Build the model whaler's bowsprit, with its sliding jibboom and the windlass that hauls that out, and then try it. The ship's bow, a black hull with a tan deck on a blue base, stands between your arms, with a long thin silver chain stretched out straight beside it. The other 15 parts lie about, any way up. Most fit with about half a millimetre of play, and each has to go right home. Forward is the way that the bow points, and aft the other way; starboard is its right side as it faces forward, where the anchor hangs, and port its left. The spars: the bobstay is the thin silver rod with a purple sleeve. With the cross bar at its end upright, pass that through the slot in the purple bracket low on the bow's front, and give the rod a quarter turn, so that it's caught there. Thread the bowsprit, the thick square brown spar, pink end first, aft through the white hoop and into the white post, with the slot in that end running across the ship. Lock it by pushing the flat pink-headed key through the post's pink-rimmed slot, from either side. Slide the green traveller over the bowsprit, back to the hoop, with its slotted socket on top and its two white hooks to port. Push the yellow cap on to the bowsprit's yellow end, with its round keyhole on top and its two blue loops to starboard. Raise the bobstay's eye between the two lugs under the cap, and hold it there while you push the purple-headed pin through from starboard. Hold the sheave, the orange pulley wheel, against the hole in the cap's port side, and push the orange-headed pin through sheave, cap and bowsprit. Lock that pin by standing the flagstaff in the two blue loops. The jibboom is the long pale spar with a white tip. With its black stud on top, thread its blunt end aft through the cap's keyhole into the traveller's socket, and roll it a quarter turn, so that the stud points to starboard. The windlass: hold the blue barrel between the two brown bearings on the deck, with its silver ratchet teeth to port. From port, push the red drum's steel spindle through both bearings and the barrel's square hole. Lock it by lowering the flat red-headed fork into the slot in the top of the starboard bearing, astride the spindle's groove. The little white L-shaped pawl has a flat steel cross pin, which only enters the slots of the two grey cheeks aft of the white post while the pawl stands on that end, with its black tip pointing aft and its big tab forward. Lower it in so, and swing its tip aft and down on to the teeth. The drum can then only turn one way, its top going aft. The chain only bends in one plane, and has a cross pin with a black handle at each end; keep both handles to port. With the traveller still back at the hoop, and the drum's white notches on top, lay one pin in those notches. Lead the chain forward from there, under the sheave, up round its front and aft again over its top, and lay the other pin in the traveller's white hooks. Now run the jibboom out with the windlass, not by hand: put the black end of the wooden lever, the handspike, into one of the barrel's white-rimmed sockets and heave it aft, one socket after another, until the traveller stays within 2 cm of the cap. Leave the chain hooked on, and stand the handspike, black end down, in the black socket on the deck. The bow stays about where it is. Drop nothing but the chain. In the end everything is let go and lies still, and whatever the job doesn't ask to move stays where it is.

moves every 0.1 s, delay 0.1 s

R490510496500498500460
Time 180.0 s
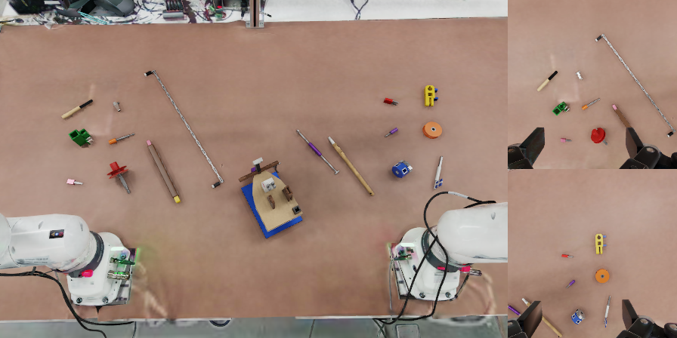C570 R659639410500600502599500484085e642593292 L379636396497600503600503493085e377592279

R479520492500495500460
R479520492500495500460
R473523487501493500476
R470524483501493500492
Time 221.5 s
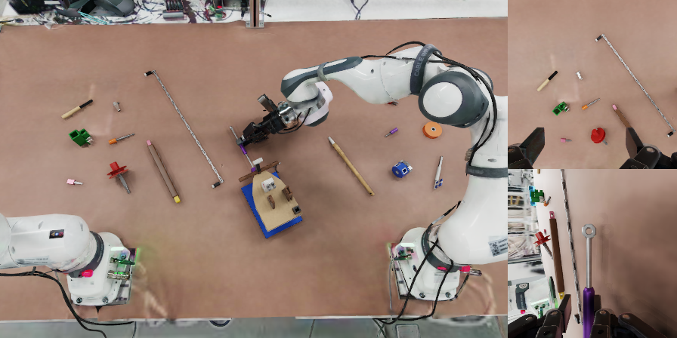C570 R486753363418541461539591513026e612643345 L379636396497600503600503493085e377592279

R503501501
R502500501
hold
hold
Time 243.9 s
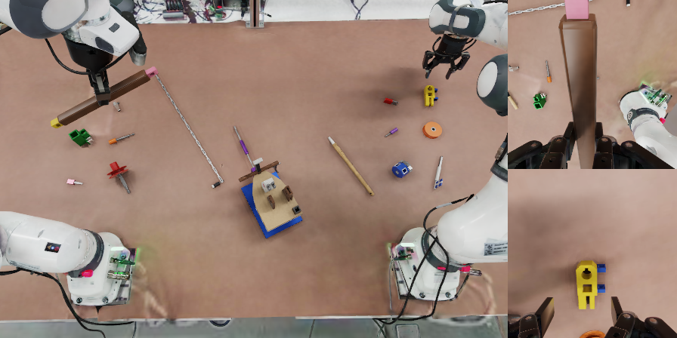C570 R671741429510596473598486487063e643625340 L414648342473595484542497409022e379592251

L509490523502506505490
L507491521502505504490
L505493521502503504490
L502495520502502504490
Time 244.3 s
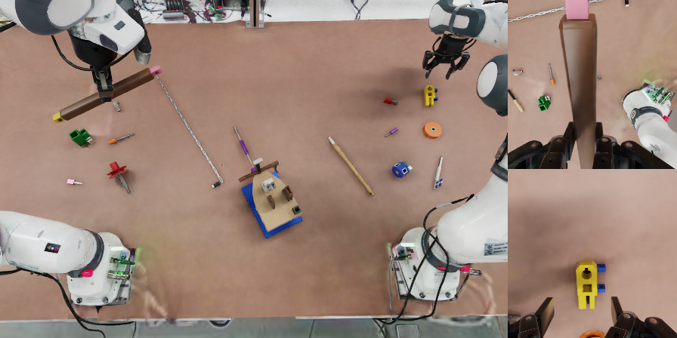C570 R671741429510596473598486487063e643625340 L416647344472595486538497408022e380592252

L501495519502501504490
L501496518502501504490
L501496518502501504490
L502497516501501503490
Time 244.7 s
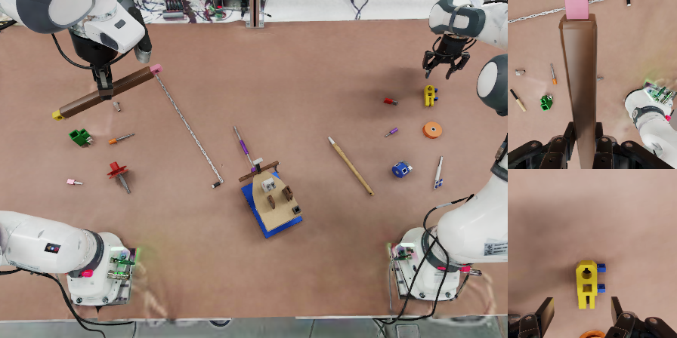C570 R671741429510596473598486487063e643625340 L416646345471595487538499407022e380591253

L503498511
L502500506
L501500502
hold
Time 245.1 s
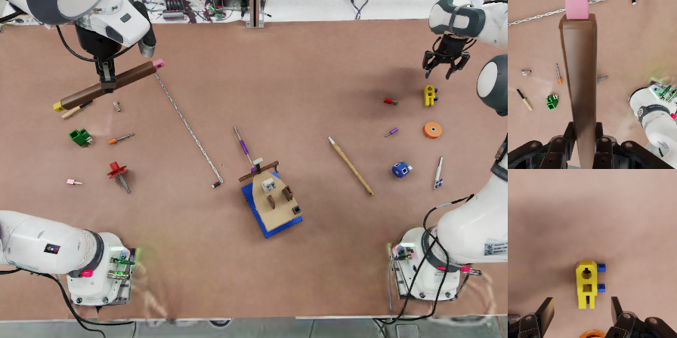C570 R671741429510596473598486487063e643625340 L416646349468594487536499407022e381591257

L499499497
L499499497
L498499498
L498499498
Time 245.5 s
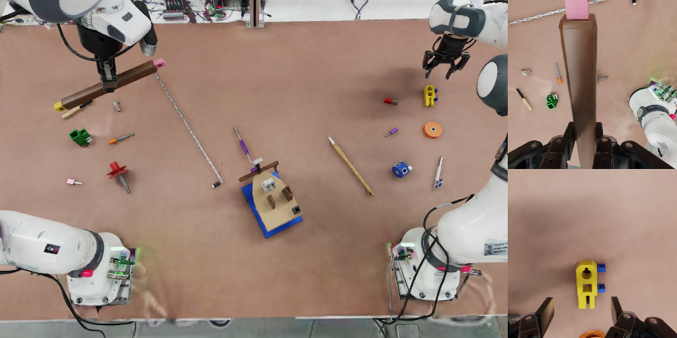C570 R671741429510596473598486487063e643625340 L417646349468594487537499407022e381591258

L498500498
L498500498
L498500498
L498500498
L511498505501506501490
L524496512502512502490
L532495516502516502490
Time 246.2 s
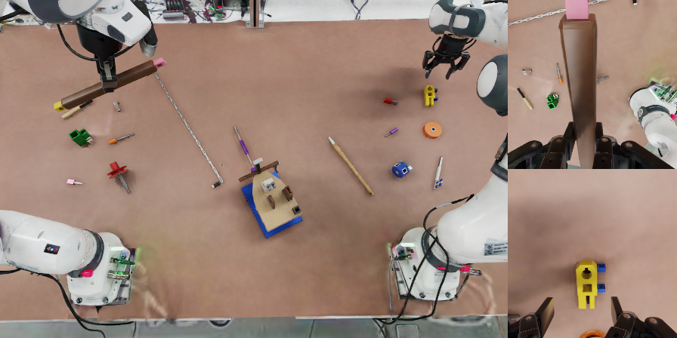C570 R671741429510596473598486487063e643625340 L418645349467594489535501406022e381591258

L542498523501520502490
L548502529500521502490
L547506532499520502490
L549511533499520502490
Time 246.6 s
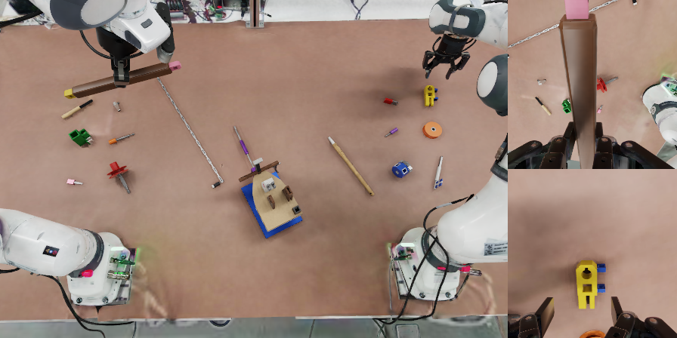C570 R671741429510596473598486487063e643625340 L426643351463593497520505402022e383591261

L550514533499521502490
L547514530499520502490
L548517528499521502490
L548520527499521503490
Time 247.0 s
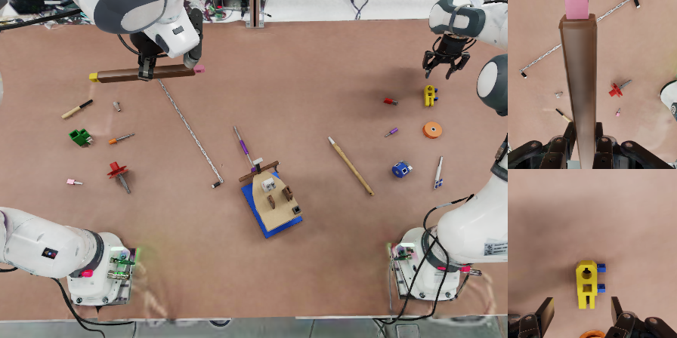C570 R671741429510596473598486487063e643625340 L438646358460591506502507400022e386591270

L545521525499520502490
L545527524499520503490
L544531523499521503490
L541532521499520503490
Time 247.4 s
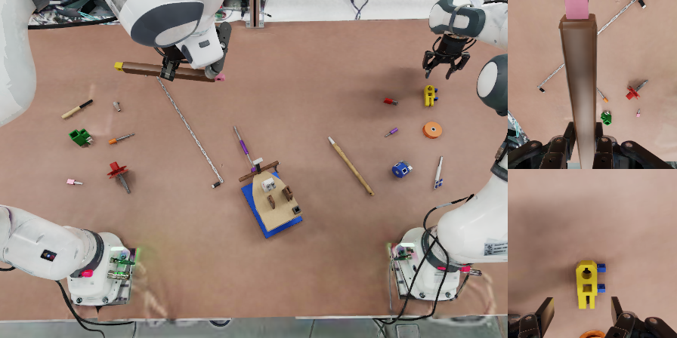C570 R671741429510596473598486487063e643625340 L449651364458589515483508402022e390593276

L539537518499520504490
L536541516500520504490
L533542514500519504490
L530545511500520505490
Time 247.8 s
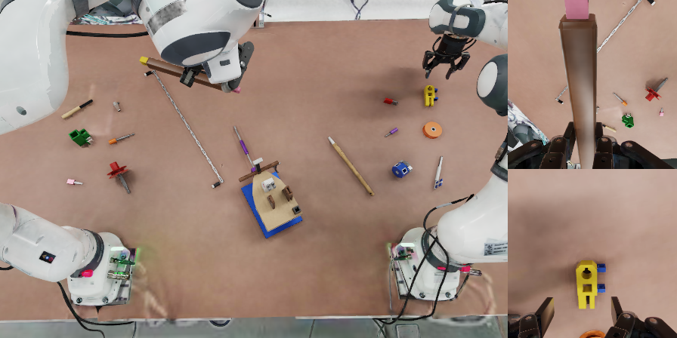C570 R671741429510596473598486487063e643625340 L459660368457587525465509407022e394594281

L527547510500520505490
L525547508500520505490
L524549507500520506490
L523550506501520506490
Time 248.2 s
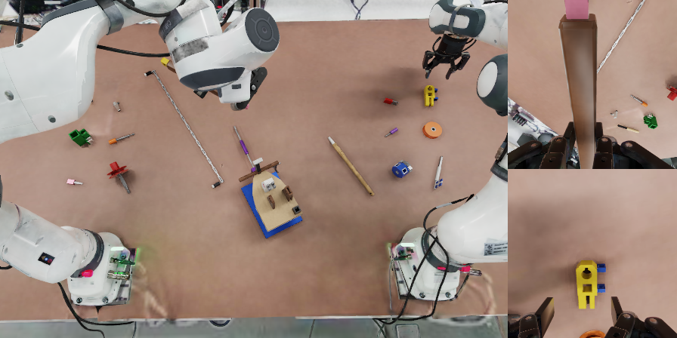C570 R671741429510596473598486487063e643625340 L466672371458584534449509415022e396596284

L522549505501519506490
L522551504501519506490
L522552503500519506490
L522551503500519506490
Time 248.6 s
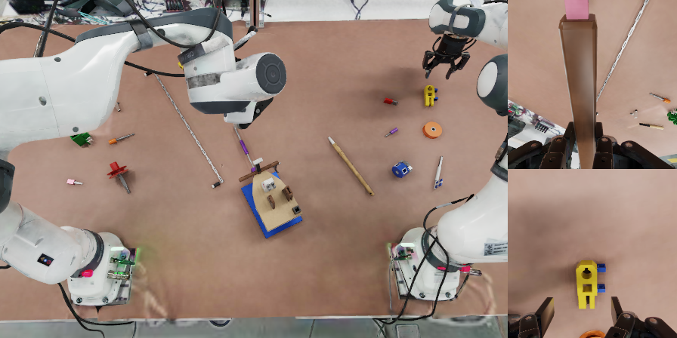C570 R671741429510596473598486487063e643625340 L472686372459579546432508427022e399597287

L522552502501518507490
L523552502501518507490
L522550501501516506490
L518541500500512504490
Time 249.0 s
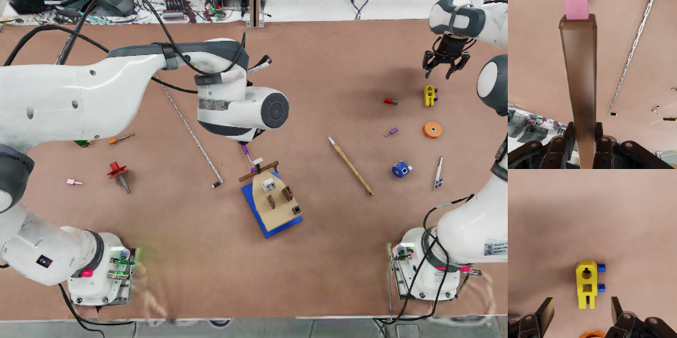C570 R671741429510596473598486487063e643625340 L476697373462574555421505439022e402600291

L516534495500510503490
L515527492500508502490
L515523489500508502490
L514521489500507501490
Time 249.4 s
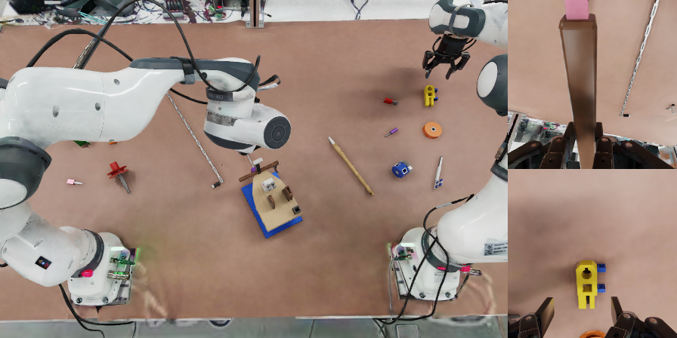C570 R671741429510596473598486487063e643625340 L480705372464571560415501448022e406602294

L512519490500506501490
L510518491500504500490
L508516491
L508515491
